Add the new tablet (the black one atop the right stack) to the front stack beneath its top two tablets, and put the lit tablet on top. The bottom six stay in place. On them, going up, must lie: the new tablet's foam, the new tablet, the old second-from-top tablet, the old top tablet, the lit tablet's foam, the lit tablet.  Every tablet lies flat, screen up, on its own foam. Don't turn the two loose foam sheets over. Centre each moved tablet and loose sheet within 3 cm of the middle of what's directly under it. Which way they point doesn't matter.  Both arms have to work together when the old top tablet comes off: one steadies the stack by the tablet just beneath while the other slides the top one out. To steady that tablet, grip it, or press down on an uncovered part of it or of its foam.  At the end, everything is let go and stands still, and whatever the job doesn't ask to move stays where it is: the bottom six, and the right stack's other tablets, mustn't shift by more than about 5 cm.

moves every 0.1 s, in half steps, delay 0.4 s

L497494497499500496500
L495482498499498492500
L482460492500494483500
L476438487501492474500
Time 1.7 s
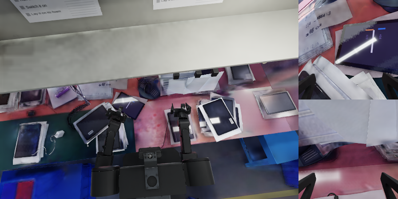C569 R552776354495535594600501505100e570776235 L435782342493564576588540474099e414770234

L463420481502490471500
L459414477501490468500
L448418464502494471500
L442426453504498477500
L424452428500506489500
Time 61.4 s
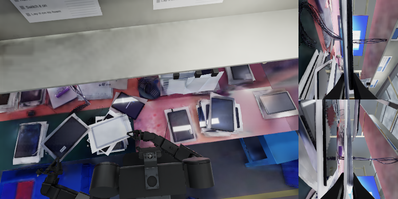C569 R453779298401499514501400500012e573773260 L352763259513501599500400501012e419755181

R482528498
R482524496
R482524496
R481520494
R481518494
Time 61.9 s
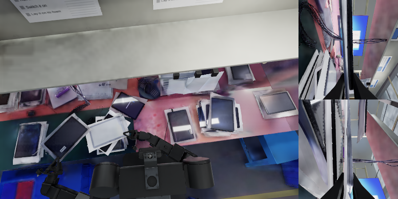C569 R449787299401500514500400501012e566774261 L352763259513501599500400501012e419755181

R482512496
R483510495500496496490
R485510495500496496525
R487510494500496496525
R486510492499496496521
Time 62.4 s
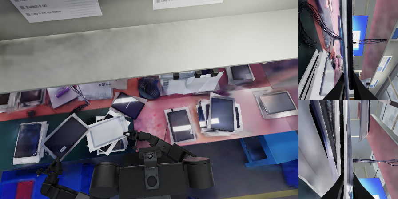C569 R448790299401498514502400501012e564774261 L352763259513501599500400501012e419755181

R491516493498496494500
R493518494
R497514497
R508514497
R518512498
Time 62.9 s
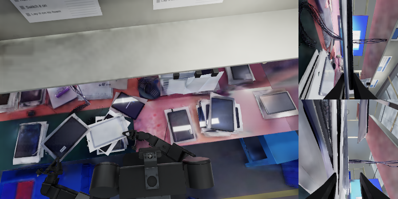C569 R447788299401498513502400500035e564774262 L352763259513501599500400501012e419755181

R535512496
R549510493
R556506495
R552500490
R553498489
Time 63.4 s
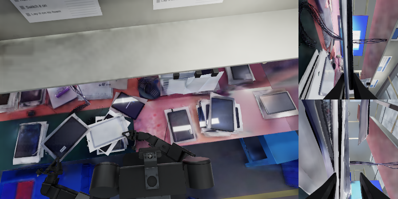C569 R448790299401499512501400499035e565774262 L352763259513501599500400501012e419755181

R561496492
R571496495
R573492497
R564472496499502503510
R556452496499502503510
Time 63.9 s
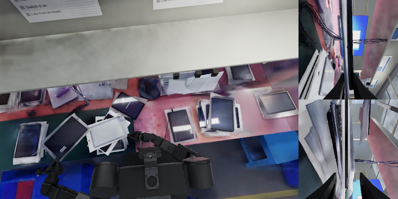C569 R459791296401500510499400499035e575772260 L352763259513501599500400501012e419755181

R544430499501502504517
R535422498501502504512
R525436497501502504510
R518452498501502504505
R513478500
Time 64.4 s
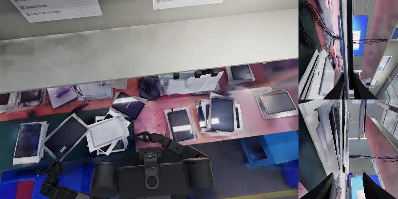C569 R473784295401501510499400500052e587768257 L352763259513501599500400501012e419755181

R511490502
R510498503
R510498503
R510498503
R510498503
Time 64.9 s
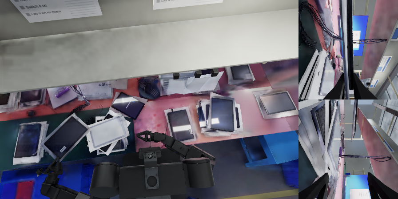C569 R474776294400500510500400499059e592766257 L352763259513501599500400501012e419755181

R509500501
R504500500
hold
hold
hold
hold
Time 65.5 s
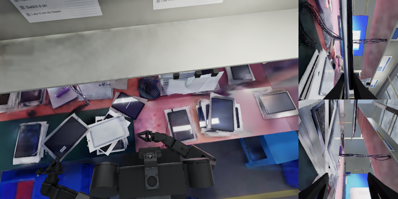C569 R476777295401500511500400500059e592766257 L352763259513501599500400501012e419755181

hold
L509502501
L516504503500502500490
L545508507500508500490
L567516509500510500490
L598524513499514498490
L614528514499514498490
L625524516500518500490
L630524516498518501490
L628524517498518501490
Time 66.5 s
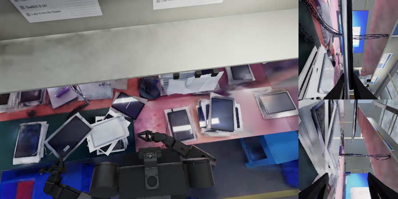C569 R476776295401500511500400500059e593766256 L361764261518500598500400500012e425757180

L628524519499518498490e557488470
L615528524499514498490e543486473
L607534525497512497490
L581534530
L567530537e520504503
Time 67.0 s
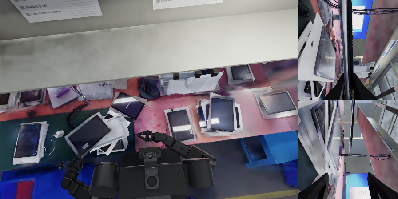C569 R476776295401500511500400500059e593766256 L389770266530500595501400499012e440760178

L541526532e496500501
L530532517501506497490
L511540500
L503542497
L505536502e480498499
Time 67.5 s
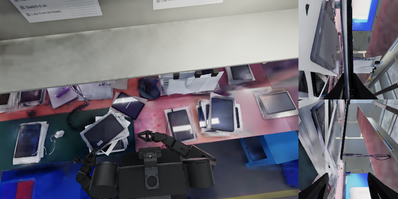C569 R476776295401500511500400500059e593766256 L407778273535500594501400500012e446759176

L507538506e476496498
L506538498497502497490
L506534493494500496490
L505530492494500496490
L506522493
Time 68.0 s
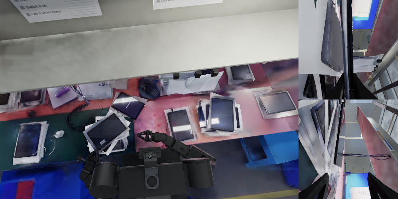C569 R476776295401500511500400500059e593766256 L407783275535499594501400498012e444759177

L506520493497500497522
L505518496497500497522
L505516496496500495519e491494493
L506516498e491494493
L504512494
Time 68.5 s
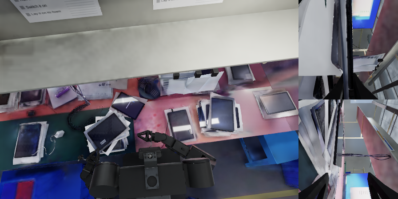C569 R476776295401500511500400500059e593766256 L407785274536499593502400499013e442759177

L502510493
L498510484
L495510474
L488510462
L482506456
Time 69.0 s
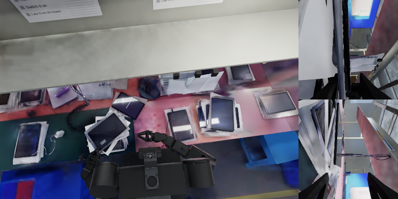C569 R476776295401500511500400500059e593766256 L408786275536498593501400498032e441759177

L475502449
L473498450e479472472
L470500443e478468468
L471502434
L478494446494498502500
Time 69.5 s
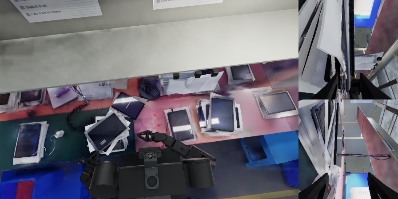C569 R476776295401500511500400500059e593766256 L406788267536499593499400499032e440756174

L479480461495498504500
L486450480491500505500
L488424496490502508500
L496392508489506517500
L499382515488508519500
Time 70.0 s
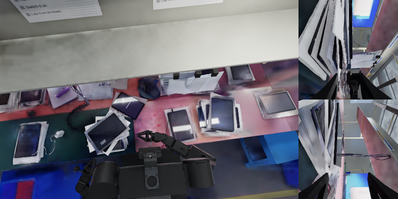C569 R476776295401500511500400500059e593766256 L401788254535501594499400502032e437749167

L508390527493514528500
L509410537497516533500
L511438553502518535509e474508512
L515452563503522544509e468522524
L511458577508524546511
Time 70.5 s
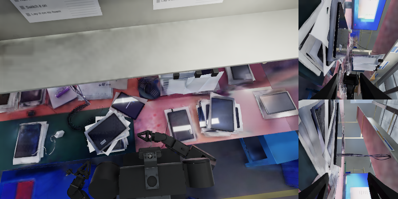C569 R476776295401500511500400500059e593766256 L398770253535518592508402516032e434738159

L515458586510530552507
L517462587510530552510
L523464585510528550507
L522464583510530550509
L522462583510530550506
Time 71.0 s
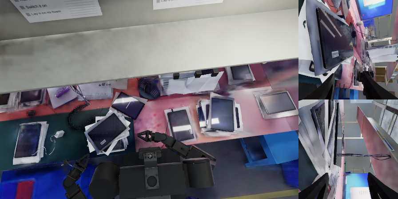C569 R476776295401500511500400500059e593766256 L398763266541535584546412514046e424738162

L522464583510530550510
L526462582509530548507
L527464584507530549510
L527464586507532549507
L532474593504530545510
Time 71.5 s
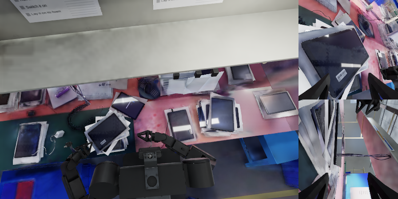C569 R476776295401500511500400500059e593766256 L399760284539552576580441499060e407742175

L532482599503528544507
L543494612498528535510
L542508621491524529507
L539526624488516519509
L538538620485510512506e487516652
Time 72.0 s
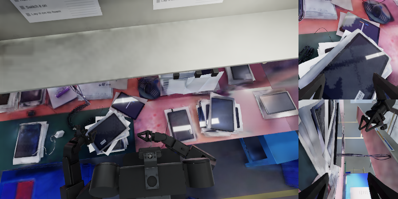C569 R476776295401500511500400500059e593766256 L404758308529568567596481477076e388743201

L541548617482506502507
L543552618481500494505
L545560618480498492507
L546562615478498491505e539506635
L541558613478498493506e537492631
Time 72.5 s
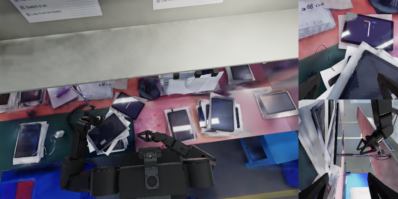C569 R476776295401500511500400500059e593766256 L411764334525580555595493468087e381744232

L536556610479498495500
L534548592483498494500
L534544575485498495500
L520530548489498498500
L515516535492498496500e514480544
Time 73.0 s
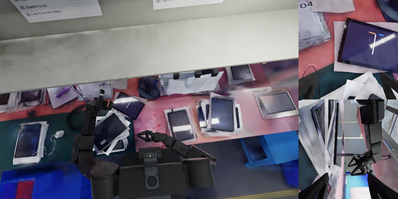C569 R476776295401500511500400500059e593766256 L420779363527587540595482473096e390745264

L514504520e502484523
L508498510
L507494506
L507492506
L507492506
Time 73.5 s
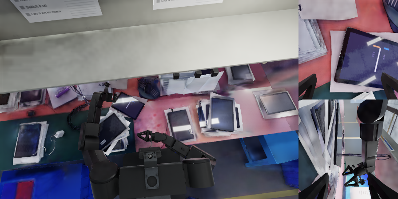C569 R476776295401500511500400500059e593766256 L423785372529590533595479476097e395743277

L507492506
L507492506
L503494503
L503496501
hold
L503498501
hold
R507500495 L502508499
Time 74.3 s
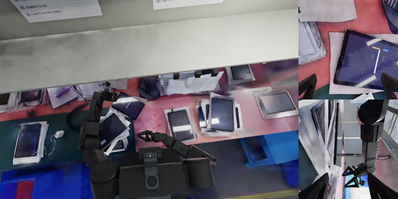C569 R476776295401500511500400500059e594766256 L424784372529590534595479476097e396742279

R514502493500502500500 L504518499500502500500
R536504482500504500500 L505546496496504501500
R551506475500506500500 L507574491492504503500
R574510464500508500500 L509590488490502502500
R587512458500508500500 L510590488492502501500
R598520447499510498500 L502580489492500501500
R599524445499512498500 L500568489494498500500
R596532437499510496500 L498552490
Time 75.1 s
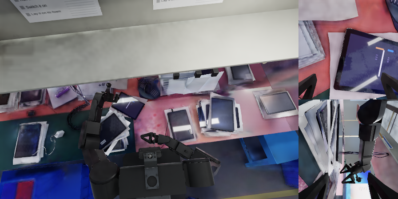C569 R485777290401498515502400499059e601762250 L425793373529590533594479473097e397743279

R595540435499510496500 L502542489
R593552434498512494505 L503534490
R590566431497512492505 L505532492
R581568430497510492506 L505528492
R576570434497510492500 L505526492
